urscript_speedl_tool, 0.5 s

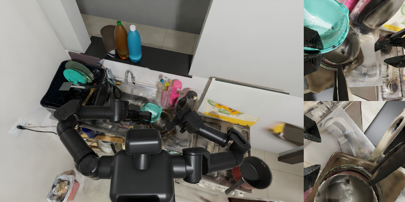R 213 1158 429, 3 100 1, -58 1 82, 47. L 3 1104 459, 54 83 14, -12 24 -96, 7. Camera 1323, 1 87 49, 100 -2 0

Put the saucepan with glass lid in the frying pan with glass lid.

speedl(in_tool([-0.170, -0.149, -0.057, 0.28, -0.36, 0.22]), a=5) # right
rq_move(19) # right
speedl(in_tool([0.099, 0.026, 0.083, -0.07, 0.05, 0.25]), a=5) # left
rq_move(255) # left
